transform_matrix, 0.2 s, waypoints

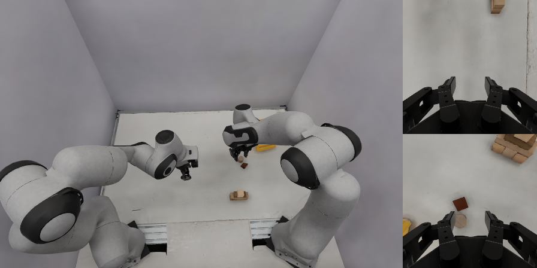R 402 -194 90, -27 -9 -96, -42 91 3, 50. L 288 89 172, 1 -22 -97, -100 -1 0, 50. Camera -151 49 1168, 55 -2 -84, -3 -100 1
right matrix: -0.865 -0.420 -0.274 0.402 -0.412 0.907 -0.092 -0.194 0.287 0.033 -0.957 0.090; gripper: 0.050
left matrix: 0.009 -1.000 0.007 0.288 -0.975 -0.010 -0.223 0.089 0.223 -0.005 -0.975 0.172; gripper: 0.050

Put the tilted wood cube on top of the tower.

right matrix: -0.848 -0.475 -0.235 0.430 -0.458 0.880 -0.126 -0.205 0.267 0.001 -0.964 0.078
left matrix: 0.009 -1.000 0.006 0.288 -0.975 -0.010 -0.222 0.089 0.222 -0.004 -0.975 0.172
